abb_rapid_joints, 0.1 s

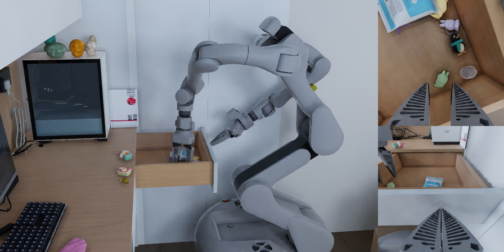R joints -132 2 3 -138 1 -1 3, 221 -243 -54, 82 0 -57, -1 -100 -1, 0. L joints -50 0 127 -98 -53 52 -33, 405 -12 -64, 6 11 -99, -89 46 -1, 52. Camera 561 1720 768, -10 -93 -34, -99 11 0
T_ROB_R: MoveAbsJ [-132.0,2.2,2.8,-138.0,0.8,-0.7,3.4], vmax, fine, tool0;
T_ROB_R: g_MoveTo 0.0;
T_ROB_L: MoveAbsJ [-49.8,0.5,126.8,-98.0,-53.2,52.2,-32.7], vmax, fine, tool0;
T_ROB_L: g_MoveTo 52.5;

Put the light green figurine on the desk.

T_ROB_L: MoveAbsJ [-46.4,-0.9,128.4,-95.1,-51.6,50.8,-31.7], vmax, fine, tool0;
T_ROB_L: g_MoveTo 53.9;
